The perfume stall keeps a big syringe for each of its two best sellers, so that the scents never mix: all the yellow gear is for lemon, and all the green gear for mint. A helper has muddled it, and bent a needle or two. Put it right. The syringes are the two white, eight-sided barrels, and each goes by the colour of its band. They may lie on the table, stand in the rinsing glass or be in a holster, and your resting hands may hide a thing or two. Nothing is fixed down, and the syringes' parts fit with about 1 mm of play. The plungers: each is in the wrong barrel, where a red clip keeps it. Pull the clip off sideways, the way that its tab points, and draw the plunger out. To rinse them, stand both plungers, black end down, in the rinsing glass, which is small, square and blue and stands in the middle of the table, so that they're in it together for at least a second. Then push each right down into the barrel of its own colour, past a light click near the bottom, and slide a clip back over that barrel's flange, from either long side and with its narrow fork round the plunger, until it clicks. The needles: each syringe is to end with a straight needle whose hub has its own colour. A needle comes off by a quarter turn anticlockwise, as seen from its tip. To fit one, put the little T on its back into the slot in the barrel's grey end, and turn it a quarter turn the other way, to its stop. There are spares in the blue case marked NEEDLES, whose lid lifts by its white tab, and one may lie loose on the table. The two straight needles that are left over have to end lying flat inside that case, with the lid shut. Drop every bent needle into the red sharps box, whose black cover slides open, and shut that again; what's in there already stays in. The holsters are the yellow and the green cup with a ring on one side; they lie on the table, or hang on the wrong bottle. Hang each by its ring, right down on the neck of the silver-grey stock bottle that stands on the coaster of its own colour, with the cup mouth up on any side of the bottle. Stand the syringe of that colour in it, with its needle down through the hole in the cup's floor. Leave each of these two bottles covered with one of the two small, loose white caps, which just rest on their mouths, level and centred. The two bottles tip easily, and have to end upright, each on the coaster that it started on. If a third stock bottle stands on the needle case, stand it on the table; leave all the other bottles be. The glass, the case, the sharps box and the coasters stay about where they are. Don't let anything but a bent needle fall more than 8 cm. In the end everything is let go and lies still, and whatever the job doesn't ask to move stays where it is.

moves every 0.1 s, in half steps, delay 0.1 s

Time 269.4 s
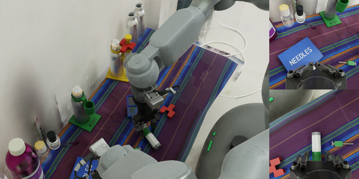C552 R512771408508599488417500444035e567673479 L475761371476589539576493564005e514624288

R502502500500500500470
R500502500500500500476
R500502500500500500476
R500502500500500500476
R500490500 L504502503500506500500
R502480500 L505502505502512500500
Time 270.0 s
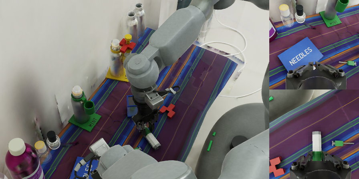C552 R512771408508599489417500444025e567671479 L475761372476589539577493564005e514624288

R501464504498504502490 L509504508502522498500
R499452506493510503490e510466531 L510504510504530501500
R499454514489520506490e529470549 L512504511506534501500
R500462522486526509490 L516508511506536501500
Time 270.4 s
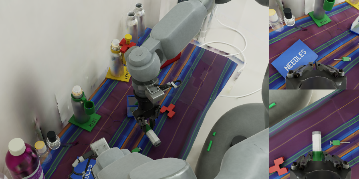C552 R512764408506599485414497449025e569668483 L477761374484588545587491548005e514623289

R507470526482530511490 L512508511504536501523e492510509
R505470524479532512490 L512508513504536501523e490514510
R507470524480534510490 L509506514506536501516
R505470526482534511490 L511506515506538501500
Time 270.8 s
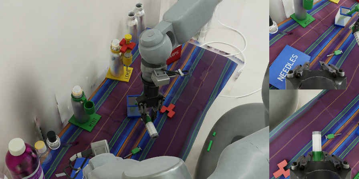C552 R512758412494596473406485469025e580668494 L482762377497586551597490523026e512625292

R503468525482534511490 L511504515506538501500
R507470524480534510490 L511506515506536501500
R505470524479532512490 L511506515506536501500
R505470526479532512490 L511506515506538501500e485520523
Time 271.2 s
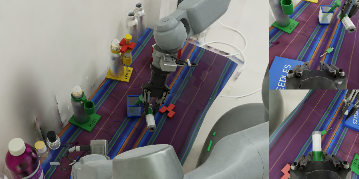C552 R513753416479591463403475495025e595672503 L485762381511583554599490495028e508626298

R505468526482534511490 L509506514505538503500e485522523
R505468527482534511490 L509504516508536502500
R503466523481532513490 L513504517506538501500
R505468527482534511490 L511506515505538503500
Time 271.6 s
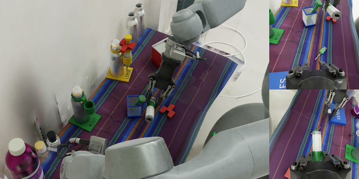C552 R513747420463583458407469522025e611677508 L489763384526581553594492467028e505630304

R505468526480534510490 L513506517506538501500
R503468525481534513490 L513506515506538501500
R505468527481534513490 L509506516505538503500e487528532
R505466526482532511490 L511506515506538501500e488532528
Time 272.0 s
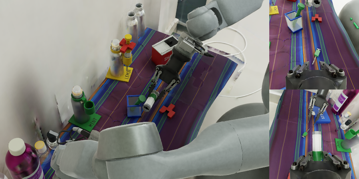C552 R513742425446573458418467548025e627682509 L493764387539579548581495442028e502633312

R505468527482532511490 L513506517506536501500
R503468523483532511490 L511506517506534501500
R505480515491520506490e532488504 L506504511504522501500
R503480513491516506490e523482509 L501504506502516500500e498524502
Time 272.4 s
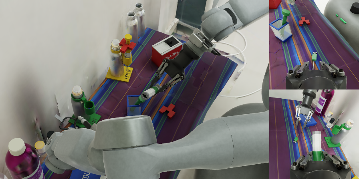C552 R514737429433564463433469568025e639685508 L496765390549577540565498424028e500638319

R503484515491516506490 L504502503502516500500e499526494
R508490512491516504490 L504502509504512501500
R502484511493514505490 L503502507502510500500
R502486509493510505490 L504502503500506500500
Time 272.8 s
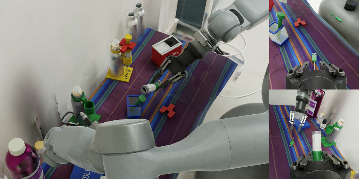C552 R514734431427559467443472577025e643683508 L497765391553577536557500418028e499642319

R500486508493510505490e509482508 Le503516486
R502488511495512505490e506480509 Le504518480
R505492507495510503490
R506496501496506501490
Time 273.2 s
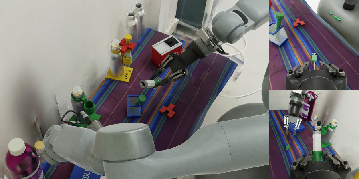C552 R514732433422555471450474583025e645682509 L496765391553577535555500417028e500644318

R502496502
R502496502
R502496502
R500496502
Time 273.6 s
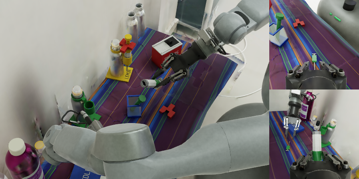C552 R515731433421555471452475584025e646682509 L497765392553577535555500417028e500644318

R500496502
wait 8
L502504502
L505510503
L513518509502502500500
L518524512
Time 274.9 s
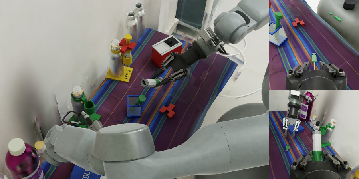C552 R515731433421555471452474584025e646681509 L497767392553577535555500417028e500645318

Re490482508 L522526515e501530496
Re490478510 L522524515e504532493
R502504500 L520518512
R502506498 L514514511
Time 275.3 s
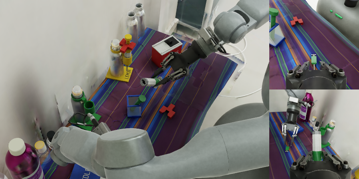C552 R514731433421554471452475584025e645679510 L501772394554577535554500416028e500650318

L507506506500502500472
L503500505500502500472
L500498502500500500482
L500498502500500500485e501506494
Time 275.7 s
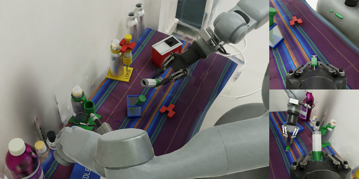C552 R515731433421555471452475584025e645679510 L502773394554577535554500416015e500651319

L500498502500500500485
L500500502500500500485
R501498504498504500490 L500490500
R504498509494508501490 L500482500
